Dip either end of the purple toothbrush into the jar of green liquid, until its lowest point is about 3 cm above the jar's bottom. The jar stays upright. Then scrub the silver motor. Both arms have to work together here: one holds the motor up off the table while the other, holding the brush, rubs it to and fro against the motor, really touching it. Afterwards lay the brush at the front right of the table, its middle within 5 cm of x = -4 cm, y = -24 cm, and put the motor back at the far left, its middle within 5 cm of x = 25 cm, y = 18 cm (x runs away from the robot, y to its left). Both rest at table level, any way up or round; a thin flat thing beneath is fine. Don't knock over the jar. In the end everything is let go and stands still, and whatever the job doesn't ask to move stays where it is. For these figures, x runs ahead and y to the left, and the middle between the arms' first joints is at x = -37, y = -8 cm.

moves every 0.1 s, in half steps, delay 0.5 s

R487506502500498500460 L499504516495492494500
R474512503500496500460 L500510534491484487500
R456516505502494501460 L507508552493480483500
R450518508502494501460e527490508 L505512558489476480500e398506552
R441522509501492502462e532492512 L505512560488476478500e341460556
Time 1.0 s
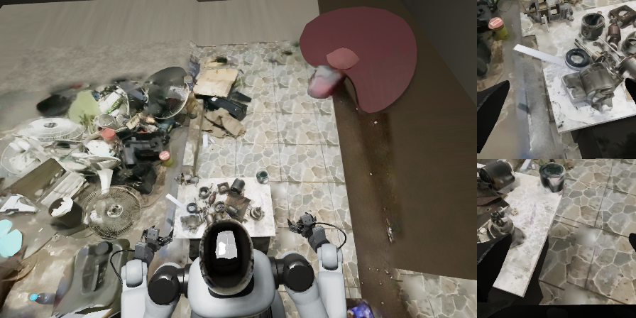C558 R566815361474557578595498532099e574769212 L400817348515558580598502480099e412773201

R436528503499490502474 L503526553483476480500e350464573
R439528507499492502489 L502526555485476481500
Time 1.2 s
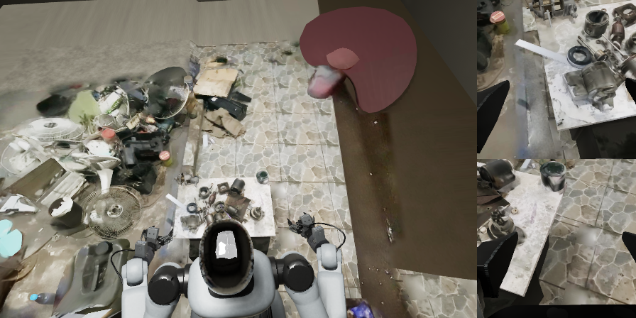C558 R564816361474557578594498533070e574769213 L399818350512560579599497487099e411777204

R439524508499492502500 L501520557487476481500
R439524508499492502500 L501516559487474479500e452536594
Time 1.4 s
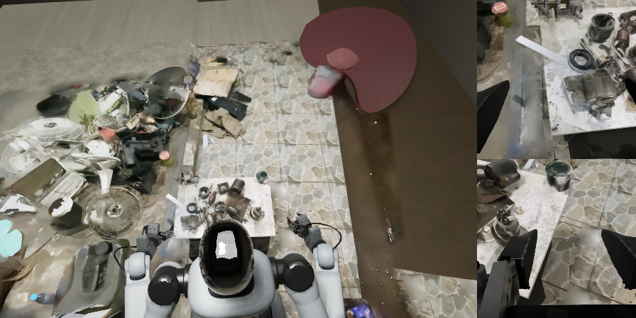C558 R560818362473556578594498534046e576769213 L399818357510561579599489496099e402779210

R439526507499492502500e519514520 L501516559487474479500e462536597
R439528507502492501500e520514523 L498516560487474481500
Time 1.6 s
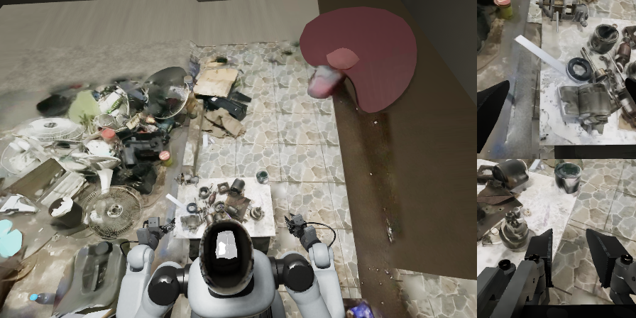C558 R553821362470556577593498538023e578769214 L399821362507565576598481507099e390778217

R439528507502492501500 L498516560487476479500
R439528507499492502500 L500516563488474478500e476522597
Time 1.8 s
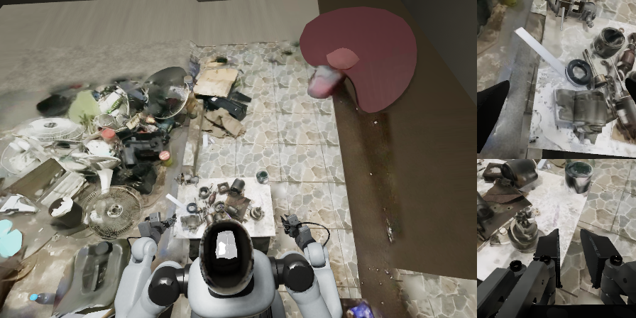C558 R548823363468556576592499540021e578771216 L400823368505568573595475517099e382780225

R441526509499492502500 L498518562487472479500e466504596
R441526509499492502500 L494518559484474483500
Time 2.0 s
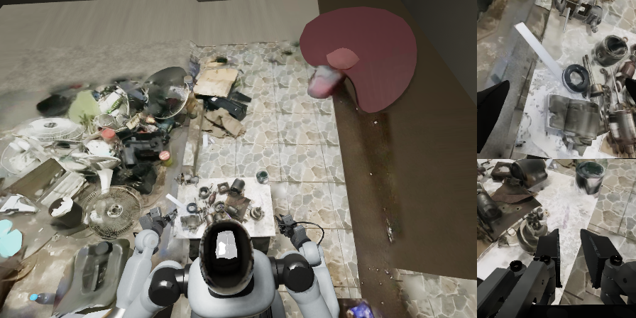C558 R542825364466556575591499542021e580773218 L400825373504572570591468528099e379784235

R439526507499492502500 L499518558486474479500
R441526507500494500500 L500518561488474478500e496510587
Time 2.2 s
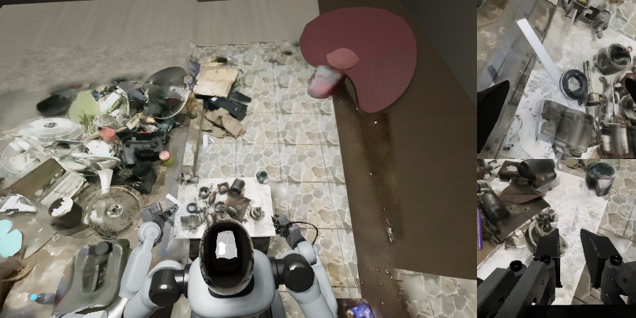C558 R536828365464555575589498545021e581775220 L400826379503575566585464537099e378789245

R441526507500494500500 L500520561486474479500e493498586
R439526507501492502500e503528532 L491520558485472481500
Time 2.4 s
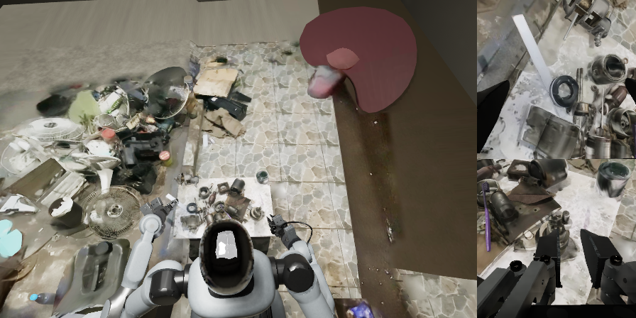C558 R530831365461555574588499547021e581778223 L400828385503578563578459547099e376791254

R439528507501492502500e503528532 L498518560487472479500
R441530507500492500500 L501522559486474479500e515504580
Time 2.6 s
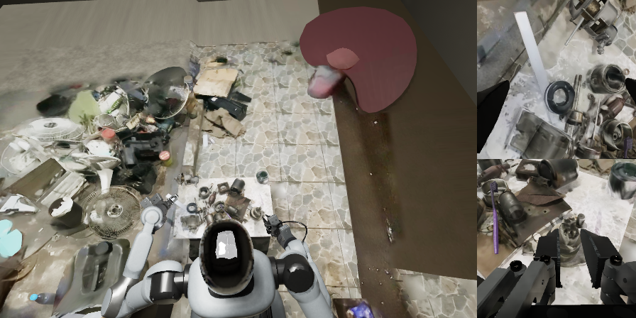C558 R524833366459555573587499549021e581781225 L400830391503581559570456557099e376793264

R441526509500492500500 L501520559486474479500e509492580
R441526509499492502500 L493520558486472479500
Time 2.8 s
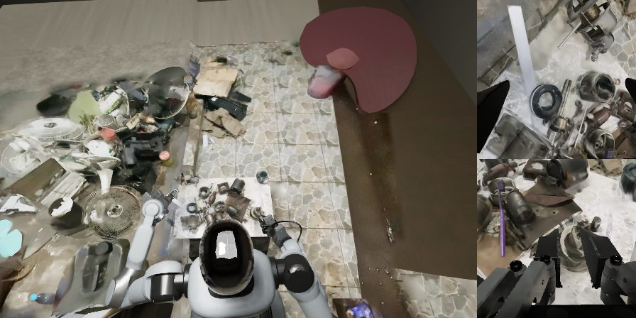C558 R518836367458555572586499551021e580783228 L400832397504583555561454565099e376794272

R441528507499492502500 L499522556486472479500
R441528507500492500500 L499522556486472479500e515486574
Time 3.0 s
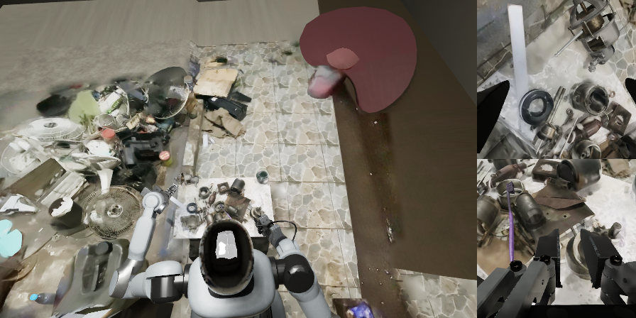C558 R513839367456555571584499553021e580786231 L400833403505585552550453573099e378795281

R443526508500494500500 L502520555486474479500e506476569
R465516506 L493512536491484489500
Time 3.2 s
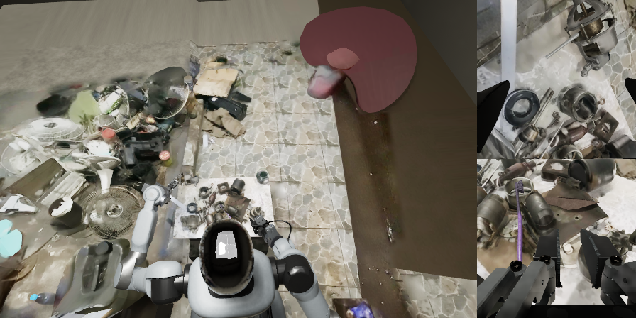C558 R507841368454555570583499556021e579789234 L400835409507587548539453579099e380796289

R472516504500496500500 L498512529491486489500
R472516504 L501514530491486487500
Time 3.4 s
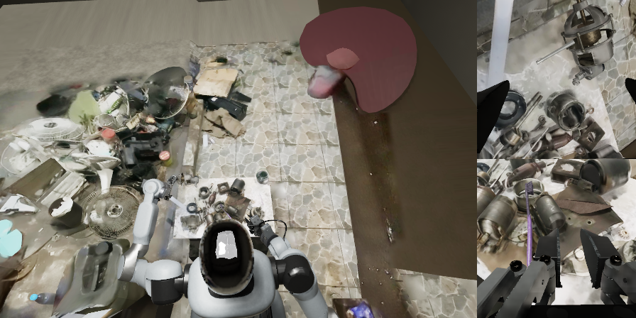C558 R501844369451554568581500558021e578792237 L400837415509589545527455585099e382795296

R470514503500496500500 L503510532493486488500e495474536
R476510503 L499510523494488492500e484470524
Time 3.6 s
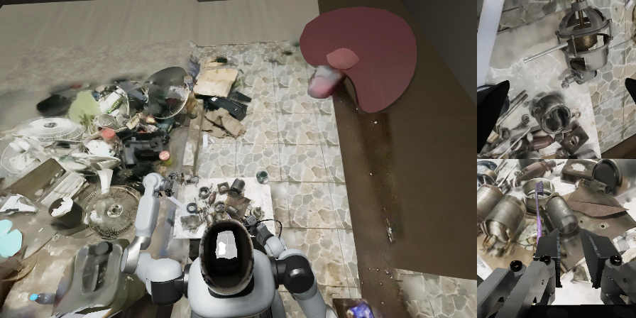C558 R495846370450554567580500560021e576795239 L401838420512590541516457589099e383794303

R482508505 L491508516495490496500
R484508504500498500500 L497506516495492494500
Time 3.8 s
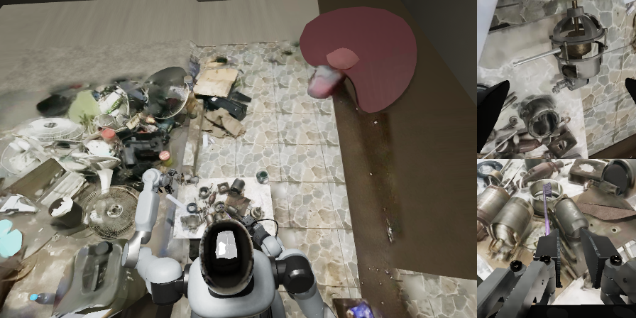C558 R493848370449554567579500561021e574797241 L400839423513591539510459591099e385793307

R489506503e507504512 L502504515496494493500
R491504503e509502513 L502504513495494494500e489480515
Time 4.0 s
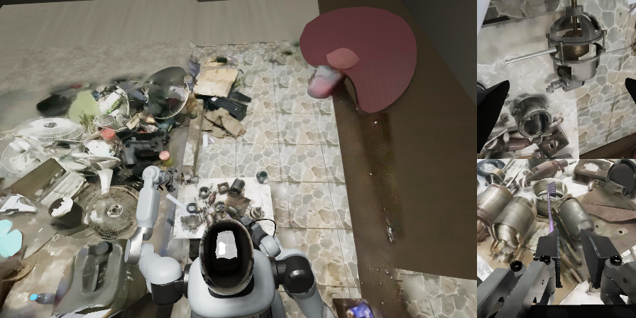C558 R489849370448554566579500562021e573798242 L402840426516591538503461592099e385791311

R489504501502498501500 L498504512497494495500e483476514
R489506501 L494504513497494497500
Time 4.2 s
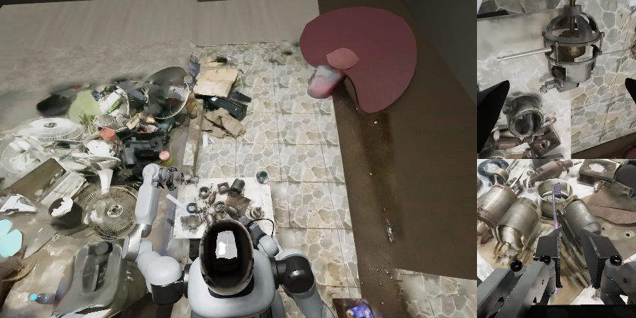C558 R487850370448554566578500562021e572799243 L400841428516592537500463593099e384789313

R491508501 L495506509497494497500
R495502503 L502502507
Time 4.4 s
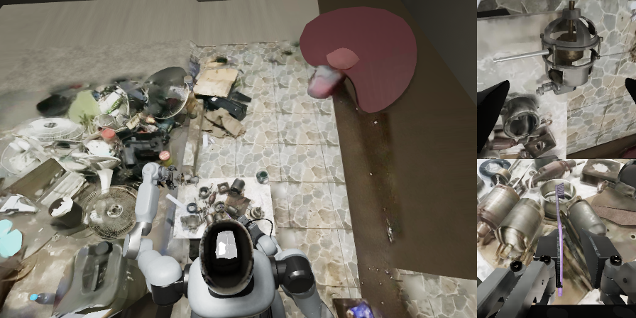C558 R486850371448554566578500563021e572799244 L400841429517592536497464593099e384788315

L503502503e495492503
Le493492502
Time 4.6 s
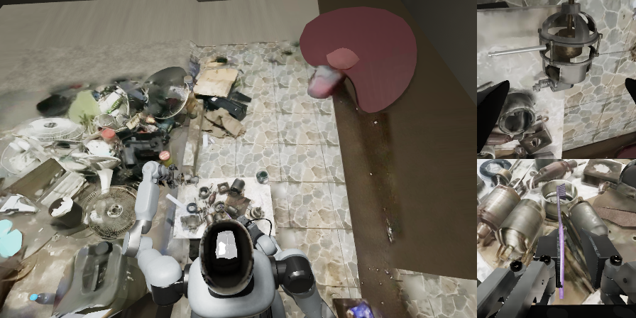C558 R485850371447554566578500563021e573799245 L401842431519592536494465593099e384786316

hold
hold
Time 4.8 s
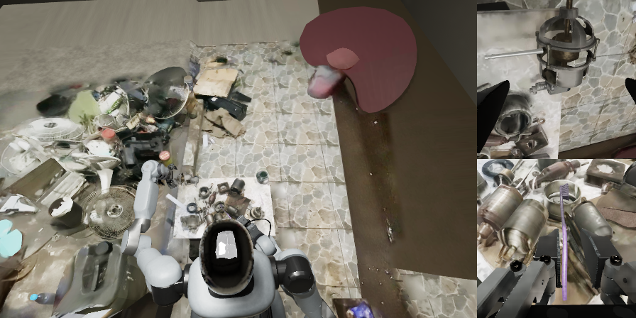C558 R484851371447554565577500563021e573800245 L400842432518592535492466594099e383785317

hold
hold
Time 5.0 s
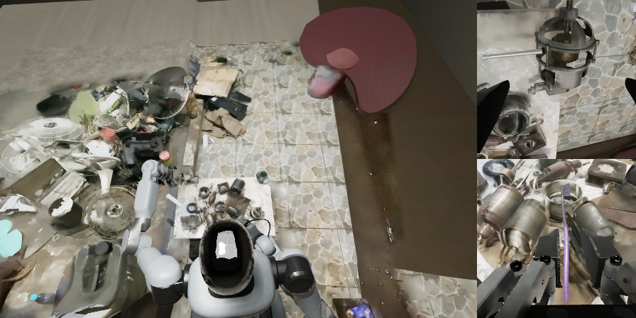C558 R484851371447554565577500563021e573800245 L401842432519592535492466594099e383785318

hold
hold
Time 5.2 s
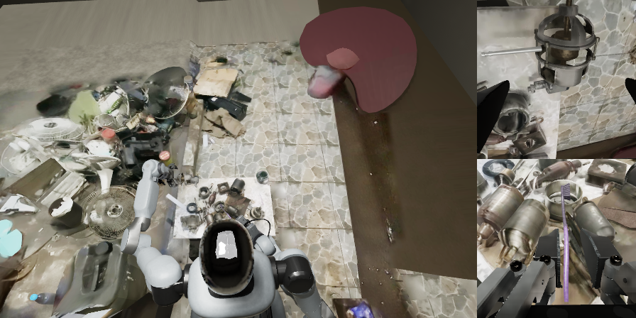C558 R484851371447554565577500563021e573800245 L401843432519592535492466594099e383784318

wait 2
R500518500 L514518509
R502536499 L530538518
R504552495 L544556522
R504556493 L541562523498502499500
R504548495 L526550516
R503546497 L519548514
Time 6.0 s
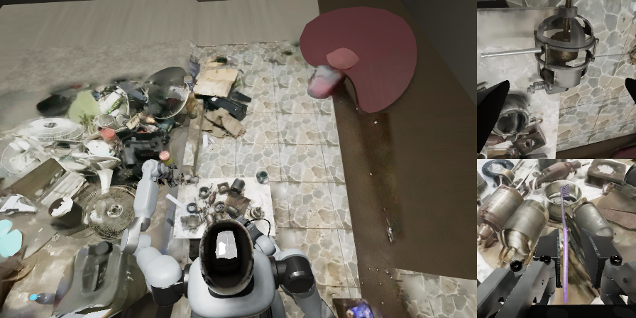C558 R484852371447553566577499563021e572800246 L400843433519592535491466594099e384784318

R502542499 L512546516
R503540497e507504512 L515546513
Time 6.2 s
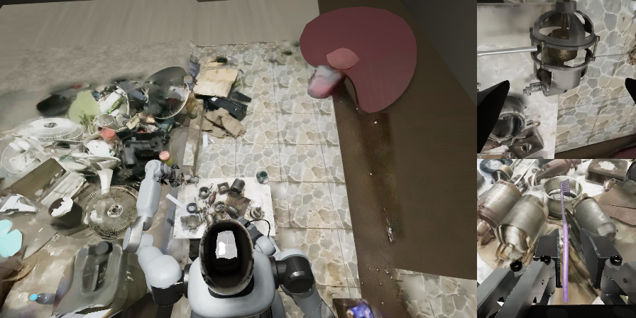C558 R484856371447553566577499563021e572800246 L405849435519592535491466594099e387785320

R501530496e509502513 L508532509
R501524498 L506526506
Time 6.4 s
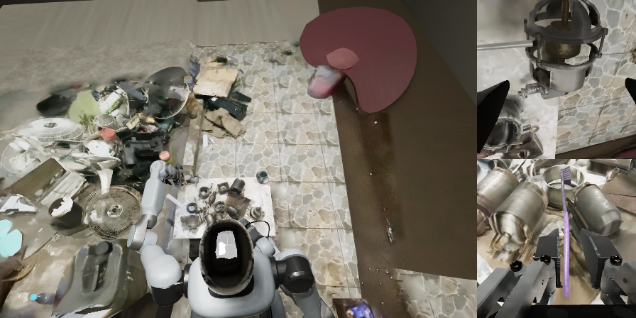C558 R485861370447553566577499563021e572801246 L408854437519592535492466594099e390786322

R501520498 L508522509
R501518498 L508522507
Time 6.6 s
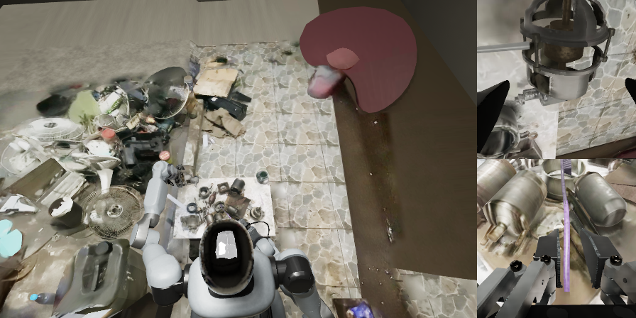C558 R485865370447553566577499563021e572801247 L409858439519592535492466594099e392787324

R499514498 L507518504
R500512500 L505514504
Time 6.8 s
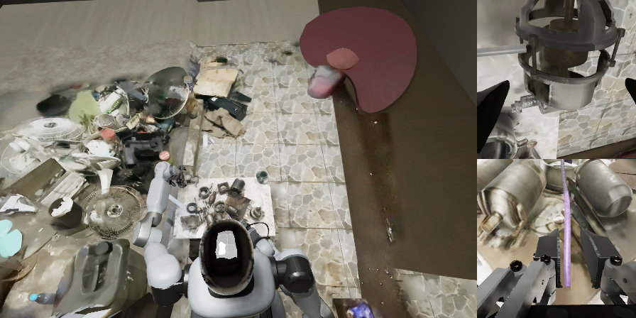C558 R485868370447553566578499563021e572801248 L410862440519592535492466594099e394787325

R500510500 L507514504
R500510500 L509512505
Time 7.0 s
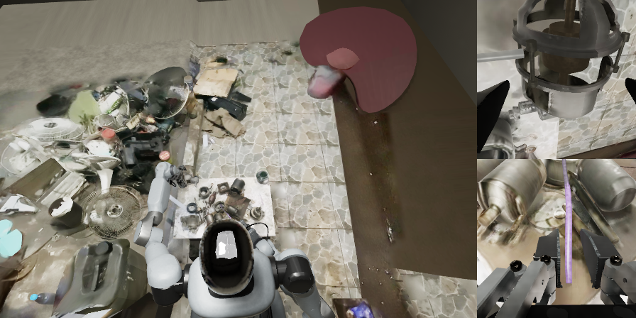C558 R485870370447553566577499563021e572801248 L410864441519592535492466594099e395787326

R499510498e510500509 L507514504
R501508498e512500510 L508512502
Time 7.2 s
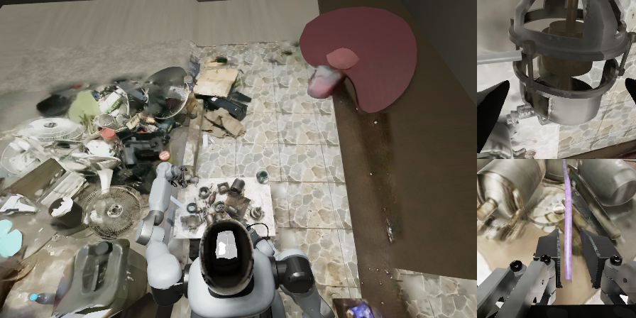C558 R485871370447554566577499563021e572802249 L410866442519592535492466594099e396786327

R501506498 L506506502
L504502501
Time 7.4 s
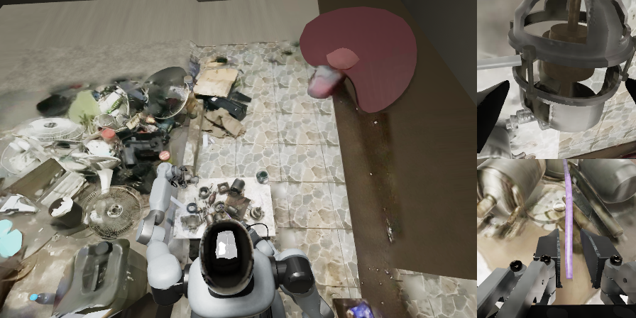C558 R485872370447554566577499563021e572802249 L411867442519592535492466594099e397786328

L504500501
L506500500
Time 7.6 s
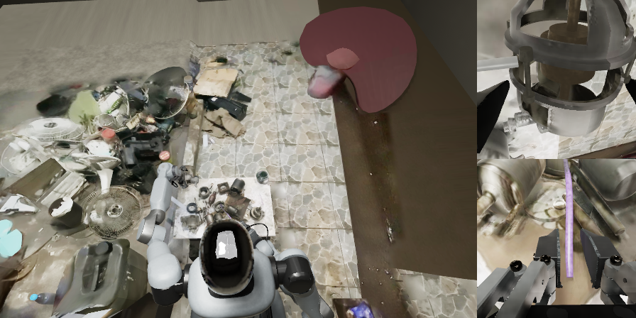C558 R485873370447553566578499563021e572802250 L411868443519592535492466594099e398786329

L506500500
L506500500
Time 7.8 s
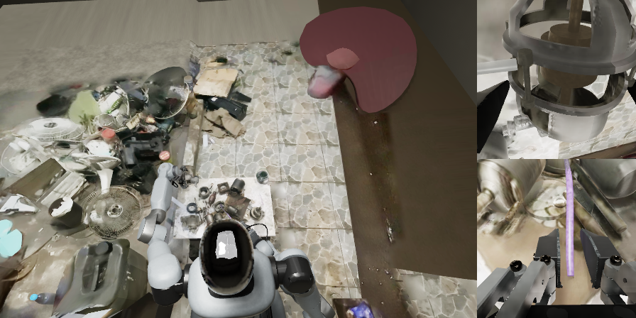C558 R485874370447554566577499563021e573802250 L411869443519592534492467594099e398786329

hold
hold
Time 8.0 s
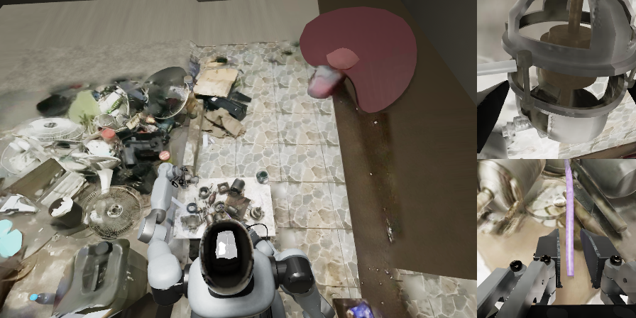C558 R485874370447554566577499563021e573802250 L411869443519592534492467594099e398786329

hold
R500500500500500500479 L501502498500502500460
R500500500500500500479 L501502498500502500460
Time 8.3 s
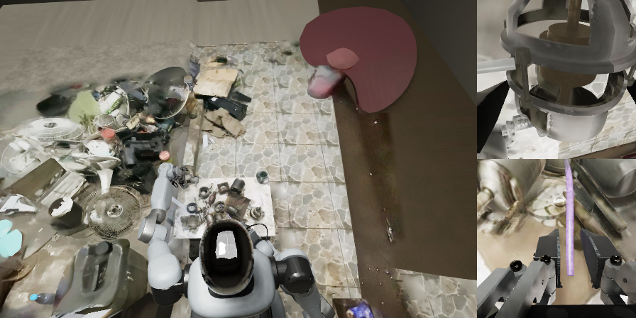C558 R485874370447554566577499563021e573802250 L412869443519592535492466594099e398786329

R500500500500500500488 L498502499500500500460
R500500500500500500495 L498502499500500500460
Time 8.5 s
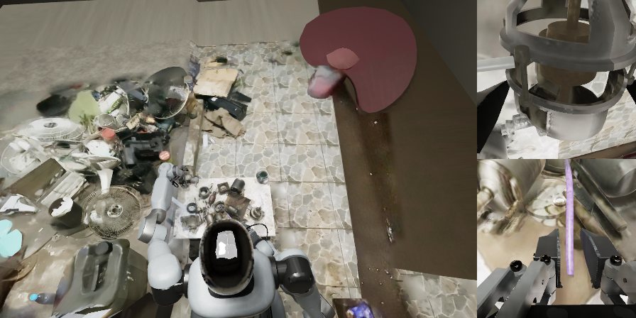C558 R485874370447554566577499563021e573802250 L412869443519592535492466594099e398786329

R500500500500500500495 L498502499500500500460
R500500500500500500495 L498500499500500500460
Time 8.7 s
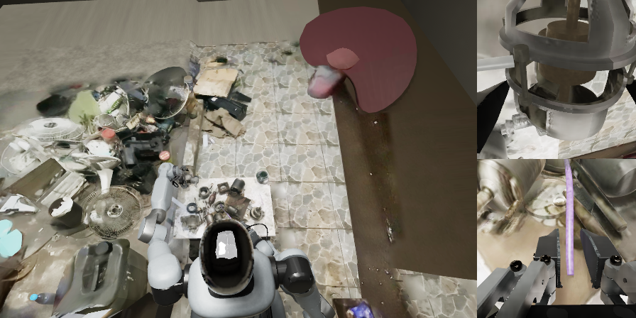C558 R485874370447554566577499563013e573802250 L412868443519592535492466594089e398786329

hold
hold
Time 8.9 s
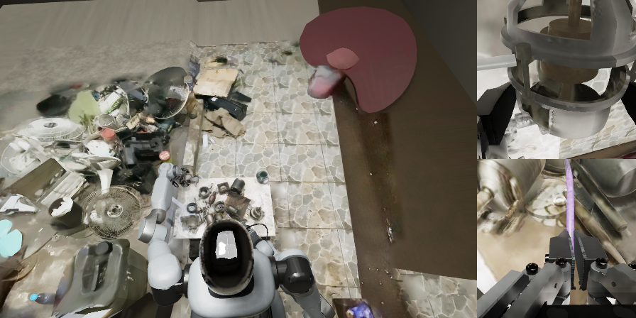C558 R485874370447554566577499563006e573802250 L412869443519592535493466594082e398786329

hold
hold
